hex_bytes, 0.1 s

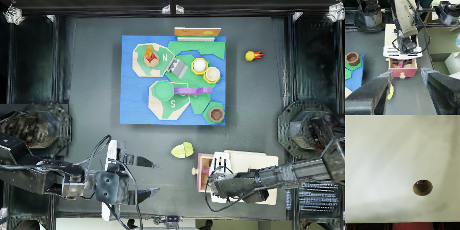R 131 832 -148, 9 100 1, -8 1 -100, 23. L -49 526 -111, 87 48 -12, -7 -12 -99, 37. Camera 861, -2 100 5, 100 2 0

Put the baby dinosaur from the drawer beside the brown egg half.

8018027B47FC7F9800DE58008008008008008005C6
